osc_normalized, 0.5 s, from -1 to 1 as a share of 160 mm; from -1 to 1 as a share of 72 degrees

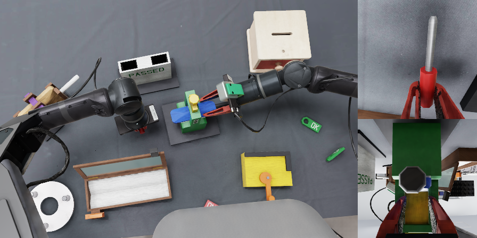R 409 -36 131, -11 90 -42, -99 -12 0, 34. L 389 151 45, -11 -3 -99, 24 -97 0, 13. Camera 211 64 921, 22 -3 -98, -12 -99 0

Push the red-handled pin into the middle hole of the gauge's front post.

[0.000, 0.002, -0.001, 0.000, 0.000, 0.000, 0.31, 0.000, 0.000, 0.000, 0.000, 0.000, 0.000, 1.00]
